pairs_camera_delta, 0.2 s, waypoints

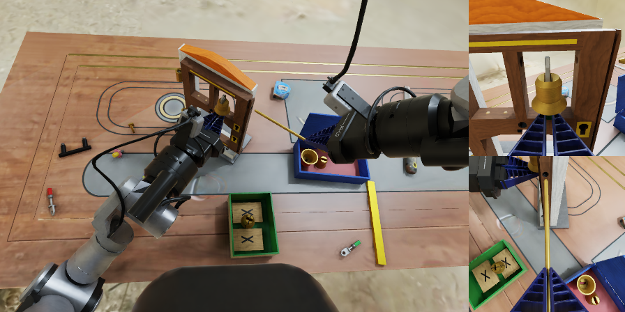R 159 -35 541, -60 0 80, 55 -73 41, 6. L -33 -104 624, 52 -73 44, 85 51 -15, 9. Camera 723, 9 -43 -90

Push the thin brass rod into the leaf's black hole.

R: position x=-4 y=-3 z=-1 rotation rx=+0.4 ry=-0.3 rz=-0.1 grip=-6 | L: position x=+8 y=-9 z=+5 rotation rx=+0.2 ry=+0.0 rz=+0.1 grip=-9
